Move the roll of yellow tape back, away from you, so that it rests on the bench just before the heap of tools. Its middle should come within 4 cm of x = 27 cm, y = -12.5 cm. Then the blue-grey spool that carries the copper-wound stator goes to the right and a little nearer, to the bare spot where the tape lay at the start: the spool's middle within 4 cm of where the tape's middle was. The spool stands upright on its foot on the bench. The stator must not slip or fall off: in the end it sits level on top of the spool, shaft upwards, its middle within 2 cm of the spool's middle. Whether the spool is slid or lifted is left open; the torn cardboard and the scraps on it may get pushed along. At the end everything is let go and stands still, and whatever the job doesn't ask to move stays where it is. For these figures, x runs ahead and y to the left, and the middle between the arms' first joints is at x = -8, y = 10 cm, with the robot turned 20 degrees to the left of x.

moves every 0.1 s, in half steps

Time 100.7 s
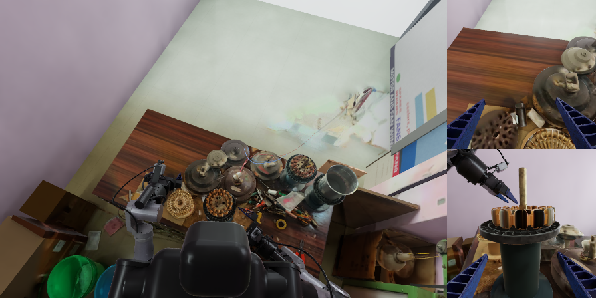C564 R514780296424487564565500576103e596738213 L442765345515559580598502481103e427760239

R478498515
R477498515
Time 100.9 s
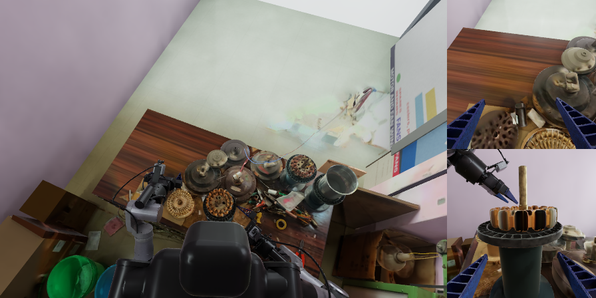C564 R512780297425487564565500576103e595739214 L442765345515559580598502481103e427760239

R475498517
R478498515
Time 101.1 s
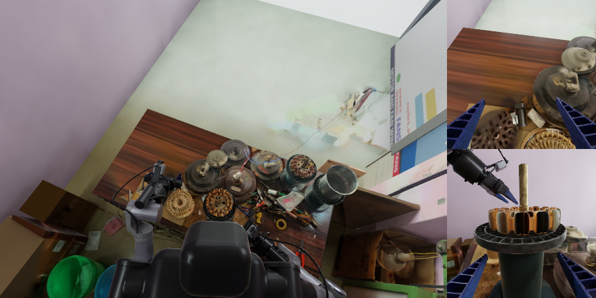C564 R510779299424487564565500576103e594740215 L442765345515559580598502481103e427760239

R478498515
R478500515
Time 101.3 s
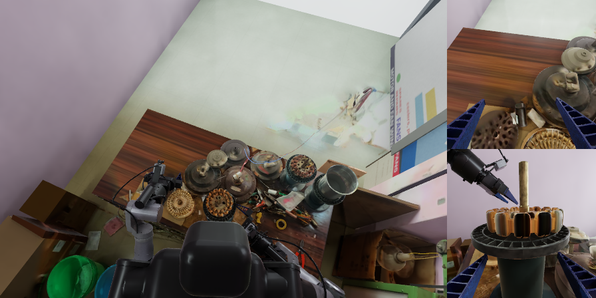C564 R508779300424487564565500576103e593741216 L442765345515559580598502481103e427760239

R479498517
R481500516
